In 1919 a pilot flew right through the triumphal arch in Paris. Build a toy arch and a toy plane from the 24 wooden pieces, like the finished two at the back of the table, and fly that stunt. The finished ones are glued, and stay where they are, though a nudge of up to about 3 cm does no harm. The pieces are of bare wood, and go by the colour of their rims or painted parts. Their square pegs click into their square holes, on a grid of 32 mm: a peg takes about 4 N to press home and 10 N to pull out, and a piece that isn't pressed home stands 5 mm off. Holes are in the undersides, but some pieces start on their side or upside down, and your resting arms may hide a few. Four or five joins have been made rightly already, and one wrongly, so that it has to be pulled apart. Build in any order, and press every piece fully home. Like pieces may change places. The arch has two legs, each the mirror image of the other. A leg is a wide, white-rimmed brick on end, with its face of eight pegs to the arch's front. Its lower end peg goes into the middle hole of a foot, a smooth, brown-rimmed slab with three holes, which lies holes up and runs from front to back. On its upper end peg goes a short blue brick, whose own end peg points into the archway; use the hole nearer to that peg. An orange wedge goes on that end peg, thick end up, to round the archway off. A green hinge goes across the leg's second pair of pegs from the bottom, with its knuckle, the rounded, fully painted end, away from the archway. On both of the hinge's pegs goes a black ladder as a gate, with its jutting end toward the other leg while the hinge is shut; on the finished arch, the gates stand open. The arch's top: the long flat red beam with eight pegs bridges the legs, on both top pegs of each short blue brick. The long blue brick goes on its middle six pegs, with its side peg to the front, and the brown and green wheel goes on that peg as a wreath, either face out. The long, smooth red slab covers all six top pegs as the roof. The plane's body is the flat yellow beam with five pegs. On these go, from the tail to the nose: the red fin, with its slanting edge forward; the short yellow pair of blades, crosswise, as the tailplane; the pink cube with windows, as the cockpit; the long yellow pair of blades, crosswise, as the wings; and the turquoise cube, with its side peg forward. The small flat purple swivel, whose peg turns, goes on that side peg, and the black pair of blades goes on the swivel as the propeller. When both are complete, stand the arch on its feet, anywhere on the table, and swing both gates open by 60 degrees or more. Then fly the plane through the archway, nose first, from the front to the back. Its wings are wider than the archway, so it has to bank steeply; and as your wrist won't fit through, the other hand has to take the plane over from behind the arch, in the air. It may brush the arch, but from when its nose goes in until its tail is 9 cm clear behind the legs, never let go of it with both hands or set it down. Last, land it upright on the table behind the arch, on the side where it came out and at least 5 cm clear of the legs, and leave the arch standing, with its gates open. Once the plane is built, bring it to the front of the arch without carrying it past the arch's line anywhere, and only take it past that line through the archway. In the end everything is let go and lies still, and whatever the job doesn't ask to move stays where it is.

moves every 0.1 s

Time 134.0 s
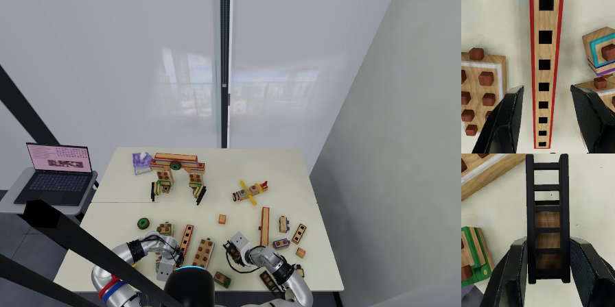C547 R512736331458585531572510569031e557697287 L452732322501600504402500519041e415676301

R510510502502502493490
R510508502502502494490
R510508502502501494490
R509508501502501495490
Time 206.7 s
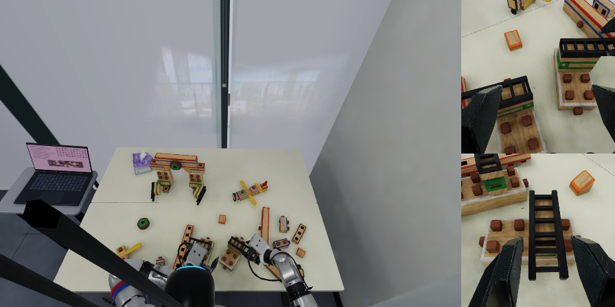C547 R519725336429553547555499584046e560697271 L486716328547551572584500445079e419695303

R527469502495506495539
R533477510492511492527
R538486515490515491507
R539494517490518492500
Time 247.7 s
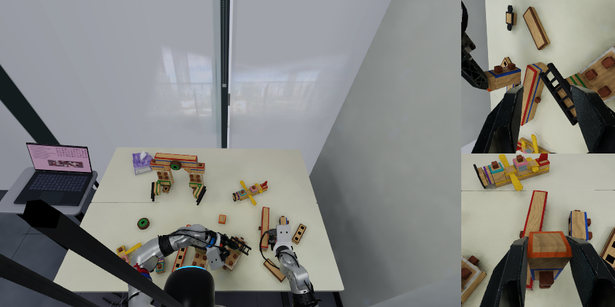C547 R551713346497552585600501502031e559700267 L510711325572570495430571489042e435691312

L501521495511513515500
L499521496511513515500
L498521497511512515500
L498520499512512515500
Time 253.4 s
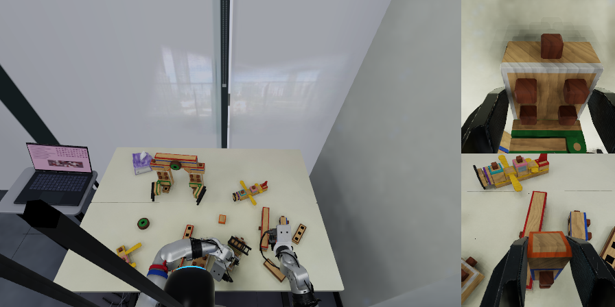C547 R551713346498552586600501502031e559700267 L505743330516596522417501555064e455689314

L506469509497492491490
L509473512495488486490
L509478517495484482490
L509479520495483481490
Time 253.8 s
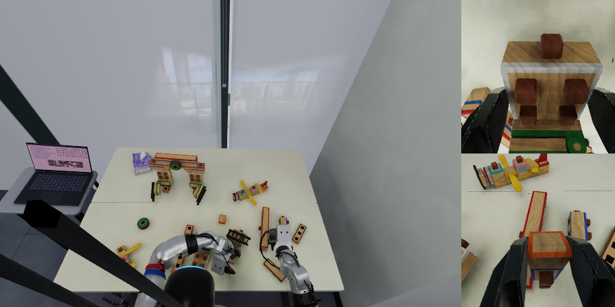C547 R551713346498552586600501502031e559700267 L507736334526594521411515543064e452687314

L508481522496483481490
L508481523497484481490
L505481526498483481490
L503480528499483481490
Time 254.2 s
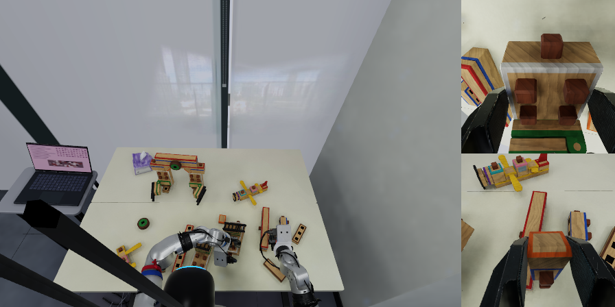C547 R551713346498552586600501502031e559700267 L508733340539590522409533527064e448689315

R488497502500496505490 L500480530500483481490
R476493504501492511490 L498480532501483481490
R464493505502488516490 L495480534502482482490
R460496504501486519490 L493479535503482482490
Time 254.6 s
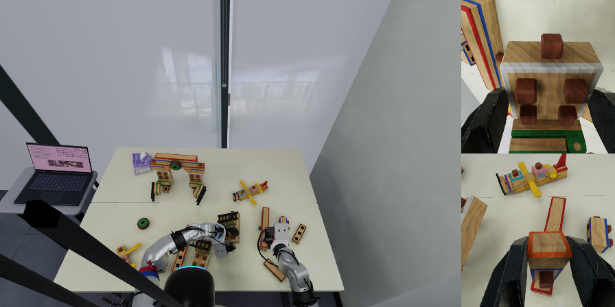C547 R544711348484549586599512511031e559701270 L507729351551580531415552506064e443691314

R459500504501486520490 L489479535504482482490
R459500504500486521490 L486479536505482483490
R459503504499487521490 L483479536506482483490
R458504504499487521490 L482479534507482484490
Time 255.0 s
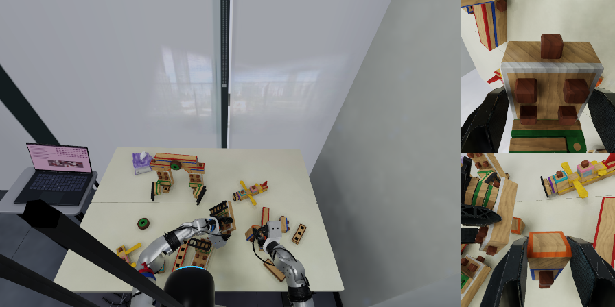C547 R530712349461542582591534525031e557705273 L501726362556569545426567490064e439694313

R457507505498487521490 L479482530508481485490
R459508505498488519490 L482483523508483486490
R469507504498491514490 L487484516508488489490
R475506505498493510490 L495484510506493493490e496507497
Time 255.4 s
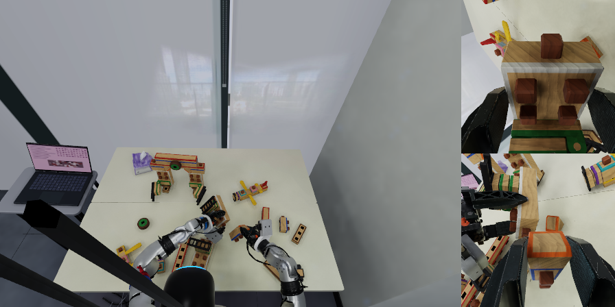C547 R518714351444534575578552534031e553710277 L495725368555560558438576481064e435698311

R478504506499495507490 L499485506505497497490e500503499
R479503506499495507490 L501486504504499498490
R482503504499496505490 L502487503503500498490
R485502504499496504490 L502488503503501498490
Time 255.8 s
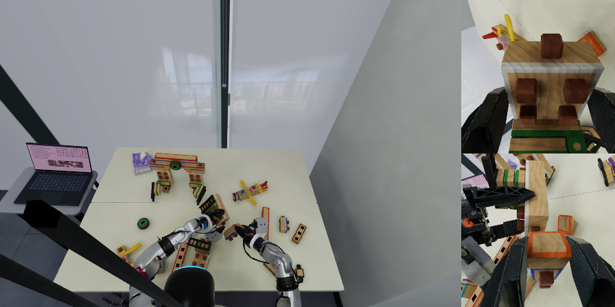C547 R514715353439532573574557536031e551711280 L494724369554559560439577481064e434699310

R486501503500496504490 L502489503503501498490
R486501503500497504490 L502491502
R486500503500497504490 L500493503
R486499503500497504490 L500495502
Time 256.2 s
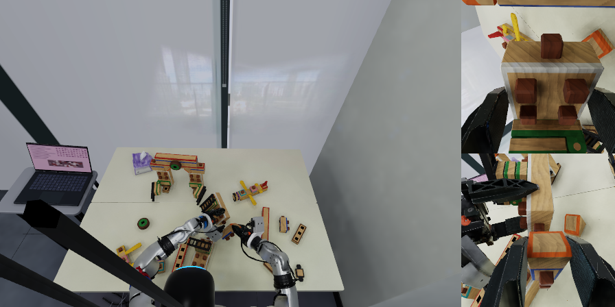C547 R510717354437531571571560537031e550712282 L495722370556557561440578483064e434699310

R489499502500497503490 L500497501
R491499501501497502490
R493498500
R494497500
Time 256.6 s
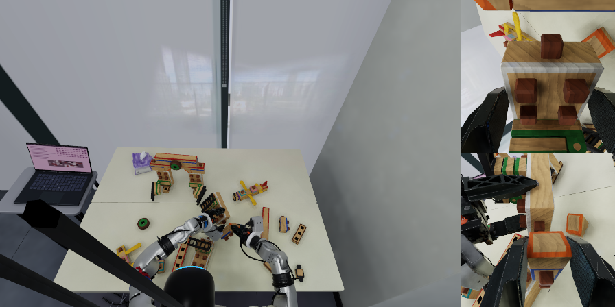C547 R510717355436531570570561538031e549713283 L495722370556556561440578483064e434699310

R494496500
R494496500
R495497500
R496498500
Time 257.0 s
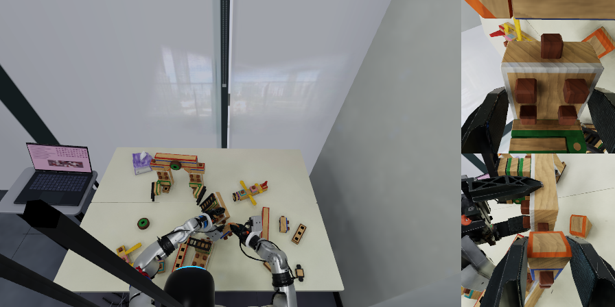C547 R509717355435530570569561539031e549713283 L495722370556556561440578483064e434698310

R498499500
hold
hold
hold
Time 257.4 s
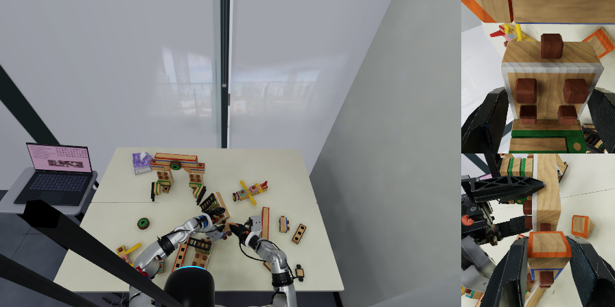C547 R508717355434529569568561539031e549713283 L495722370556556561440578483064e434698310

hold
R499501502499501500490
R497503504498501500490
R497503505497502500490
R498503505
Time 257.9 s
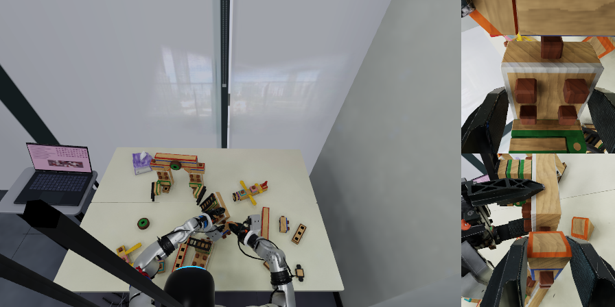C547 R507717356435530570569562538031e548713285 L495722370556556561440578483064e434698310

R498502505
R498502504
R499502502
R500502501
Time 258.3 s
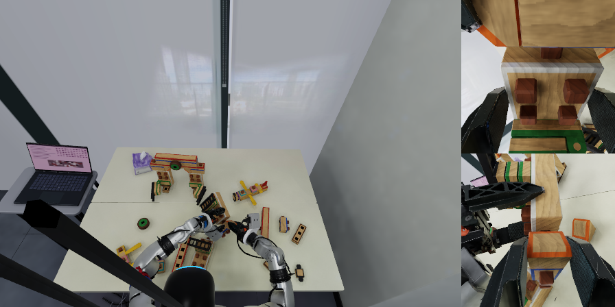C547 R506717358435530570569562537031e547713286 L495722370556556561440578483064e434698310

hold
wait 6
R499500500
R499499501
R499499501
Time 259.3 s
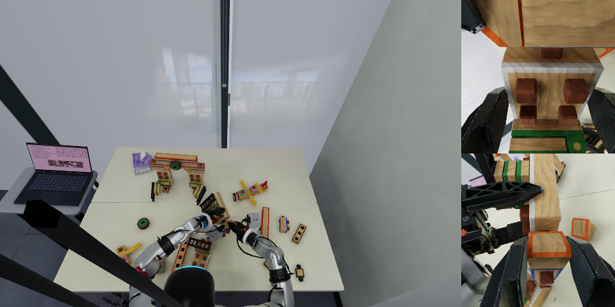C547 R506717358435531570569562537031e547713286 L495722370556556561440578483064e434698310

R499499501
hold
R499500501
hold
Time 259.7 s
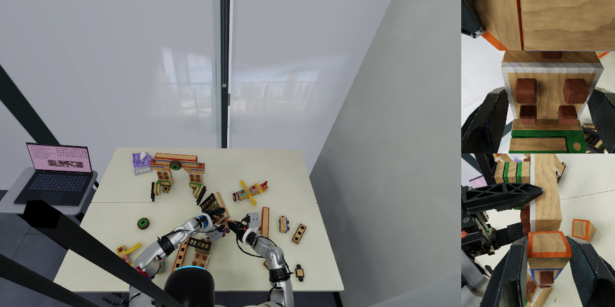C547 R506717358435531570569562537031e547713287 L495722370556556561440578483064e434698310

hold
hold
R500499501
hold
hold
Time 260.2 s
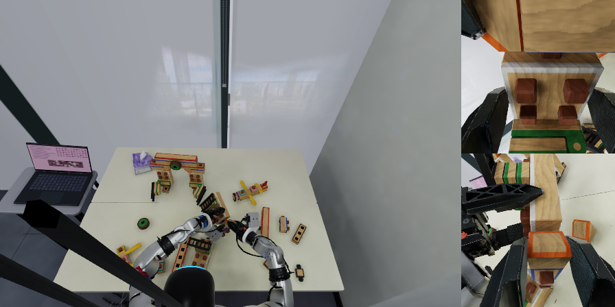C547 R506717358435531570569562537031e547713287 L495722370556556561440578483064e434698310

R499500500
R499500501
hold
hold
R500499502
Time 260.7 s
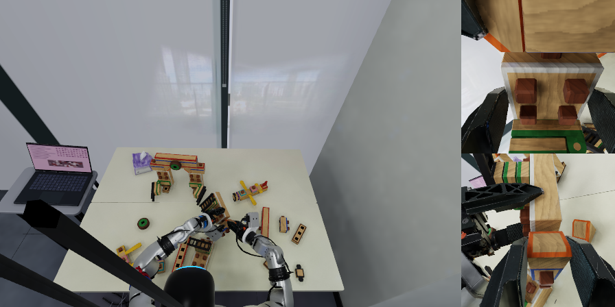C547 R506717359435531570569562536031e547713287 L495722370556556561440578483064e434698310

R499499502
hold
hold
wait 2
R499499503 L502501498
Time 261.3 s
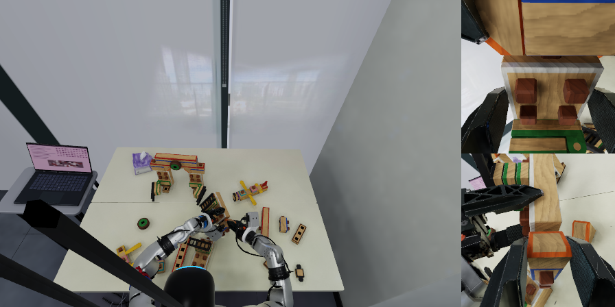C547 R506717359435531570569562536031e547713288 L495722370556556561440578483064e434698310

R498498505 L505501496499502500490
R498498506 L506502495
R499498504 L508503492498504500490
R500497503501501501490 L511503491498505499490
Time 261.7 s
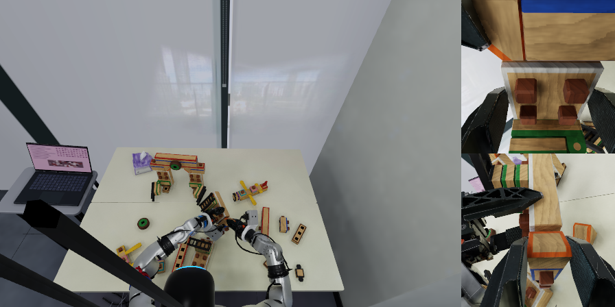C547 R505717360435532569569562536031e546712289 L494722370555556562440578482064e434698310

R500497502 L511503491498505499490
R500496502 L509503492498504499490
R500496502 L509503492499504499490
R500496501 L509502492499504499490
R500496501 L509502492499504499490
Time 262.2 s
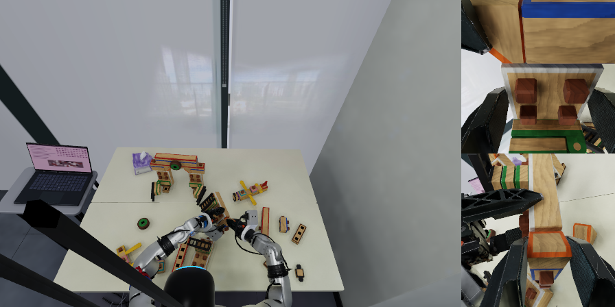C547 R505717361436532570569562536031e546712289 L495722370555556562440578483064e434698310

R501496501 L509502492499504499490
R500497501 L508503493498504500490
R500498500 L506503494498503500490
L506503494499503500490
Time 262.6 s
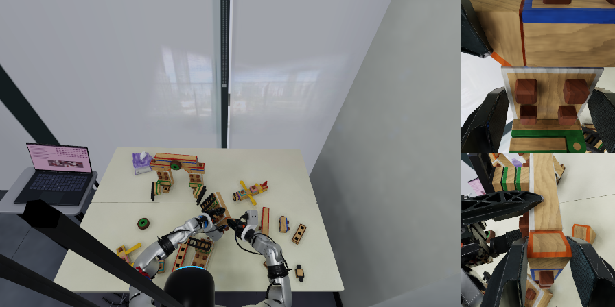C547 R505717361436531570570562536031e546712289 L495722370556556561440578483063e435699310

R500498500 L506502495
R499497501 L505501495
R499497501 L505501495
R499498501 L505501495
R499497501 L505502495
R499497501 L505501495
R499497501 L505501495
R499497501 L505502495
R499498501 L505501495
R499497501 L505501495
R500499500 L503501497499501500490
R500500500500500500490 L501500499500500500490
L500500500
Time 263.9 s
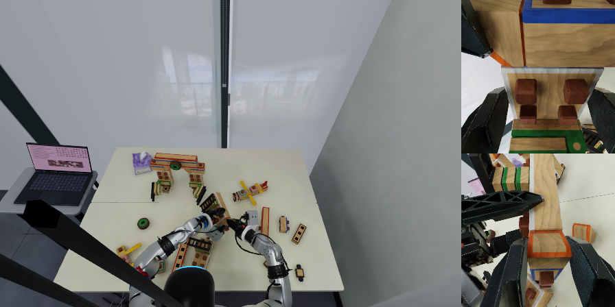C547 R505717361436531570569562536031e546712289 L495722370556556561440578483063e435699310

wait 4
R502497501
R503495501
R504496497
R505498494
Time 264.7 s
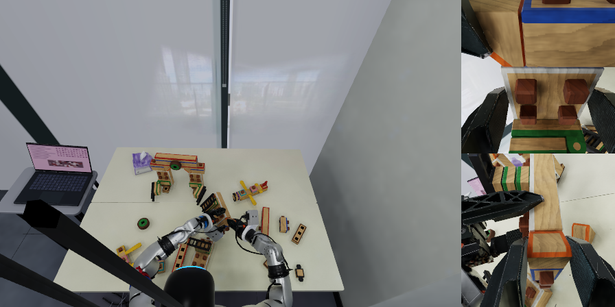C547 R506716360436532570570562536031e546712289 L496722369557556561441579484063e435699310

R505499492501499501490
R504499492 L497501502
R503500492 L495501503
R500501494 L495501503
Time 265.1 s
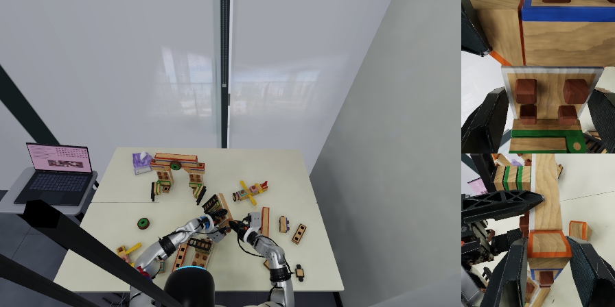C547 R507717359436531571570562535031e547712287 L498722368559556559440579485063e435699310

R498502495 L495501504
R497503496 L495501504
R497503496 L495501504
R496503496 L495500503
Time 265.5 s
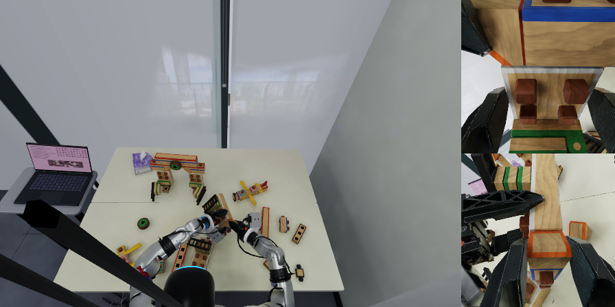C547 R507717358437530571570562536031e547713286 L498722368558556559440579485063e435699310

R497503496 L496500503
R497503496 L496500503
R497503496 L497500503
R498503495 L497500502
R498502496 L498500502
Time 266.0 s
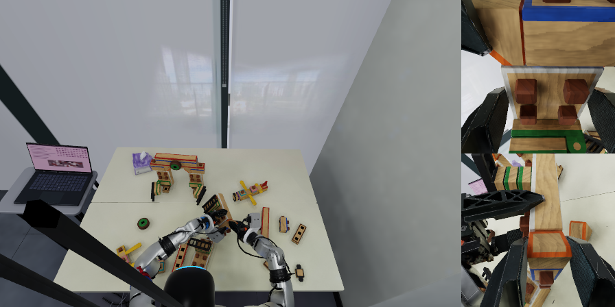C547 R507717358437530571570562536031e547713286 L497722368558556559440578484063e435699310

R498502496 L498499502
R498501497 L498499502
R498501497 L498499502
R498501498 L498499502
R498501498 L498499502
R498501498 L498499502
R498501498 L498499502
R498501498 L498499502
R498501498 L498499502
R498501498 L498499502
R498501498 L498499502
R498501498 L498499502
R503495499 L498499502
R508489501 L498499502
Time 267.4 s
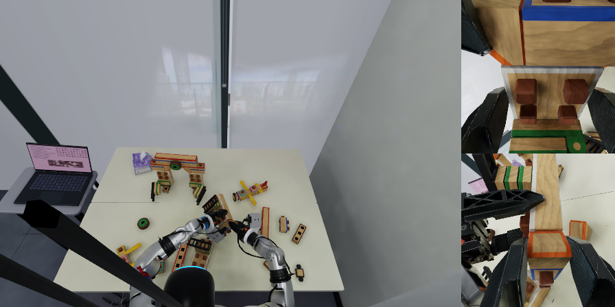C547 R508717358436531570570562536031e548712286 L498722367559556558440579485063e435699310

R510486501502496498490 L498499502
R511485502506495497490 L496501503
R508488502512493494490 L494502503
R505491502516492491490 L492505504499497502490
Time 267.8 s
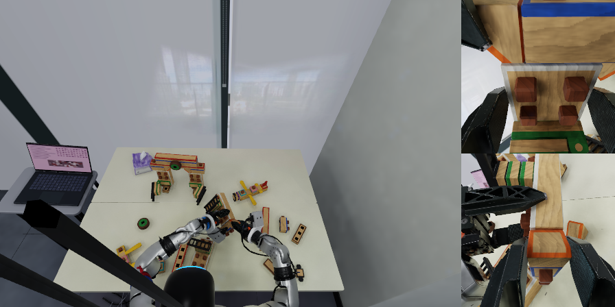C547 R510714357433531567570555545031e550709286 L500719367562553558443581488064e435699311

R503493502519491489490 L490507504498496503490
R503494500520490488490 L490508504498496504490
R502494500520489488490 L489508504498496504490
R501493499520489488490 L489509504498496504490
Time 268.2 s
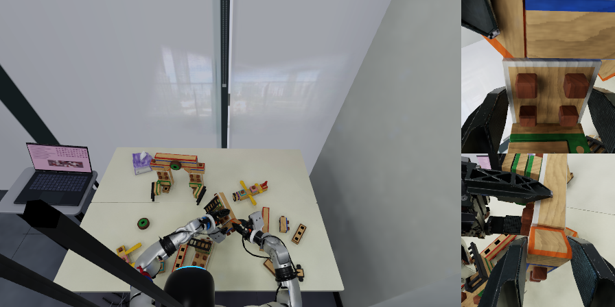C547 R511715357429528564570536562033e552708285 L500719367563552558443581489064e435699311

R501493499520488488490 L488509504498496504490
R500493499521488488490 L488509505498496504490
R500493499521488488490 L488509505498496504490
R500493498521487488490 L488509505498495504490
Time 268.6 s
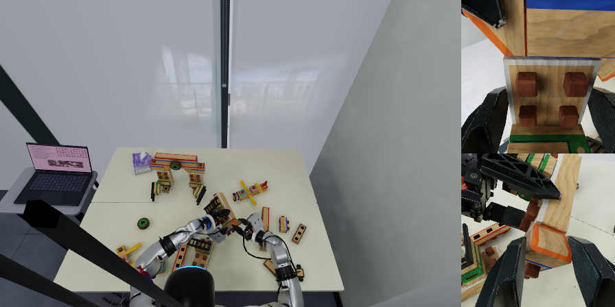C547 R511714357424526560564514575035e552707285 L501719367563552558443581489064e435699311

R500493497521487487490 L488508505498495504490
R500494497521487487490 L488508506498495504490
R501494498521488487490 L488507506498495503490
R504498502520491487472 L493502505
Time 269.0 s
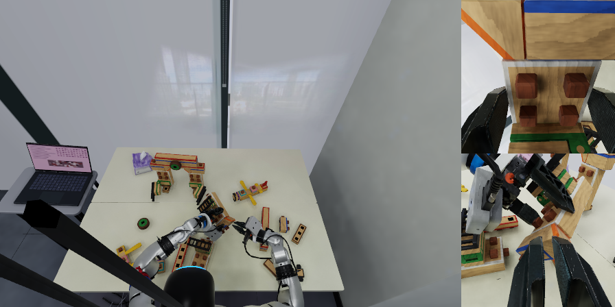C547 R508712354416523549548489587004e553706286 L493723370553558562440577479064e434699310

R508503505518494486492 L512495493501506498490
R507502504518494487500 L514495492501506498490
R500500500500500500500 L508496496501503499490
R500500500500500500500 L504496499
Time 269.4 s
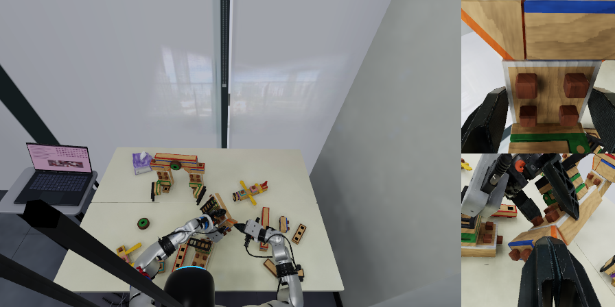C547 R508712353414525544538475589000e552706287 L496723368557557560440578483064e435699310

L501498500
R505499505503502498500
R506500507502504499500
R506500507502504499500
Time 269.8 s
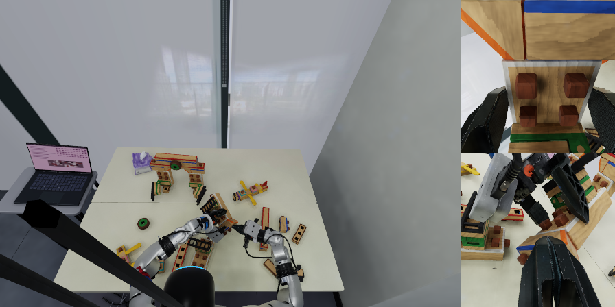C547 R507712352413525542536475590000e552706287 L496722368557556560440578484064e435699310

R506500507502504499500
R510495515502510502540 L495492501
R512489521501516505540 L490483501
R515486524500520507538 L481474500
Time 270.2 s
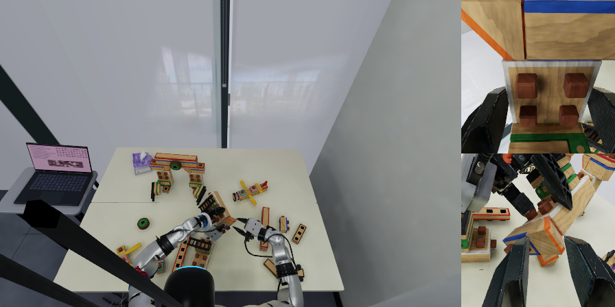C547 R509711355416524549544475586029e552706287 L495720369556556561440578484064e434698310

R515484523500521509518 L477470497
R511490516500515506506 L484479497
R514492515500515506500 L494490497
R518493516499518507500 L501498498
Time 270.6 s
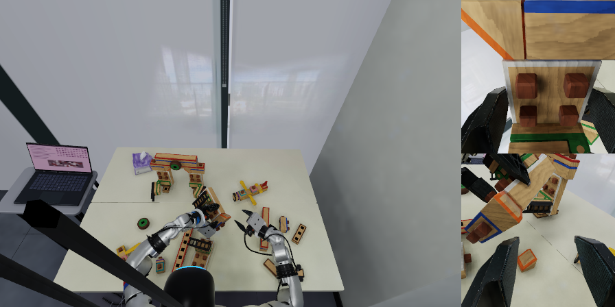C547 R514707361426519565561478576047e552706286 L489712369556556561440578484064e429694310

R523493518499522509500
R525494517498522509500
R528496515498523508500
R531498513497523507500
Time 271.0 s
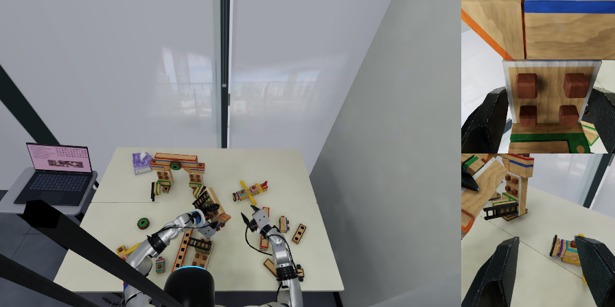C547 R523706367446514583582487556047e552708285 L489712369557556560440578484064e429694310

R533501510497523507500
R534502508497523506500
R535505505496523506500
R536506503496522506500
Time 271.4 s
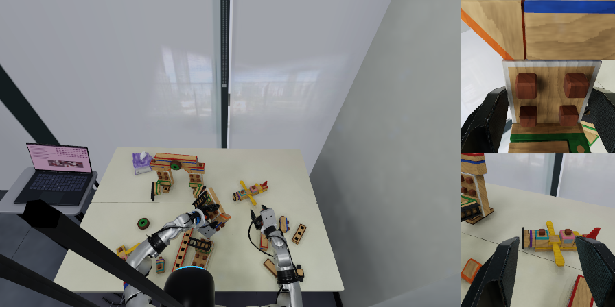C547 R535707370469516594594494533047e552709283 L489712369557556560440578484064e429694310

R537509500495522506500
R538511498495523505500
R538513495494523504500
R538514492494523504500
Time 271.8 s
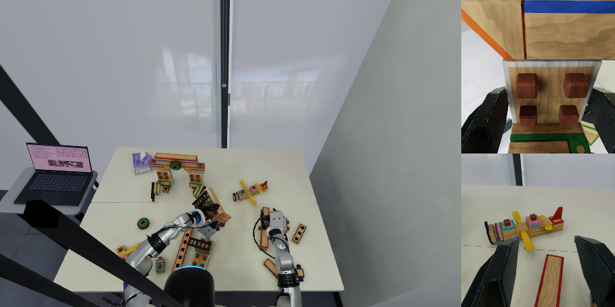C547 R547711369493521598600501507047e551711281 L489712369557556560440578484064e429694310

R538516489493522504500
R537518486493522504500
R537520483492522503500e494510493
R536521481492522503500e493510494
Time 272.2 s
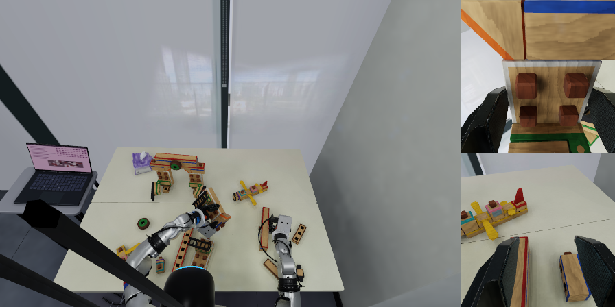C547 R559718364516530594598506482047e550713278 L489712369557556560440578484064e429694310

R525514486494515501500
R526514484494515500500
R526518481493516501500
R522516484494513501500
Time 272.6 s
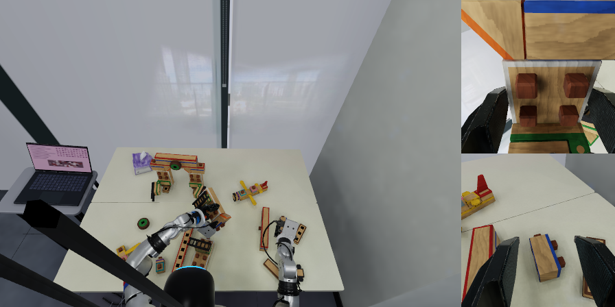C547 R567722359530536588594505466047e549715277 L489712369557556560440578484064e429694310

R520517483493513501500
R520518481493513501500
R520520480492514502500
R517519483493511501500
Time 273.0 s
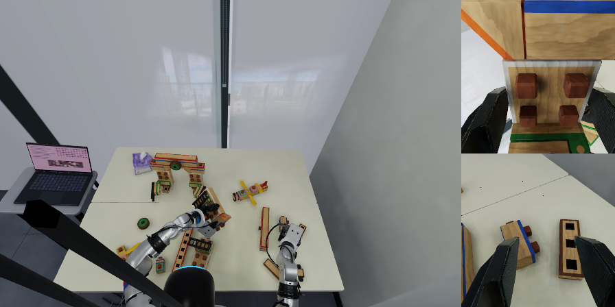C547 R574728353543543579587504451047e548717275 L489712369557556560440578484064e429694310

R514518486494509501500
R512516488495508501500
R510514490496507500500
R509512491497506500500
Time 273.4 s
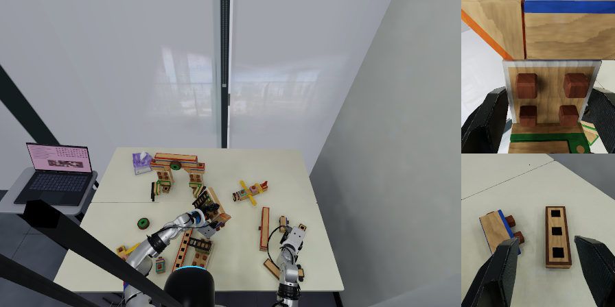C547 R576732351547547574583503445047e547717275 L489712369557556560440578484064e429694310

R508510492497505500500
R508509492497505499500
R508509492497504499500
R507510492497504499500
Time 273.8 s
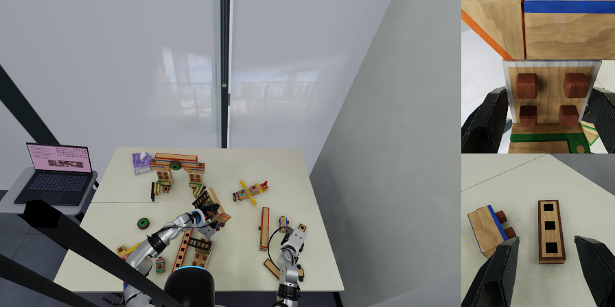C547 R578734349550549572581503442047e546718275 L489712369557556560440578484064e429694310

R506508493497504499500
R505505495498503499500
R504504495498502498500
R503503496
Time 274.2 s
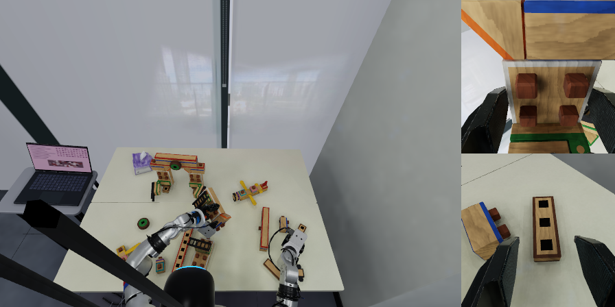C547 R579735348551550570580502440047e546718274 L489712369557556560440578484064e429694310

R502502497
R502502497
R501502498
R500502499
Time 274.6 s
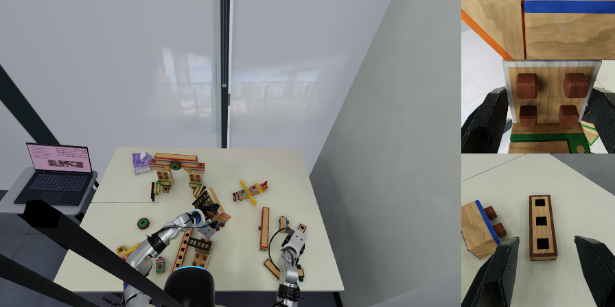C547 R579736348552550569580501440047e546718274 L489712369557556560440578484064e429694310

hold
hold
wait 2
R501510503499499501500
R503518505499498501500
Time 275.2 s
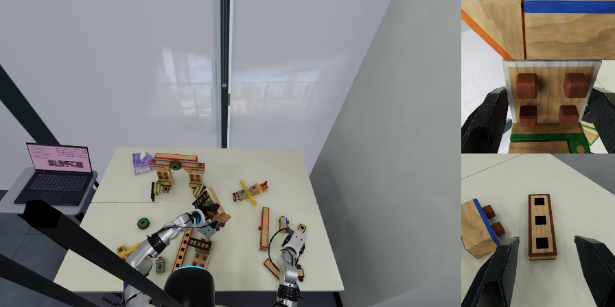C547 R580738348552551569580500440047e546718274 L489712369557556560440578484064e429694310

R503521506498498502500
R503517507
R503513507
R504511506
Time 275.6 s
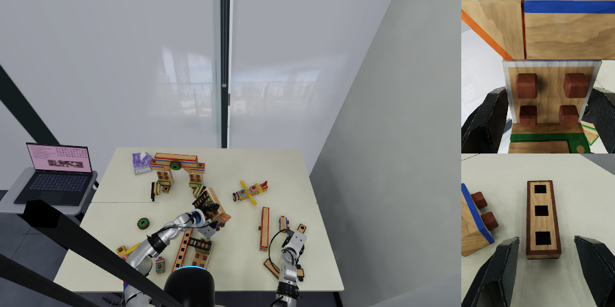C547 R581744349551552568580500440047e546718276 L489712369557556560440578484064e429694310

R503509506
R501506505
R501505505
R501505505
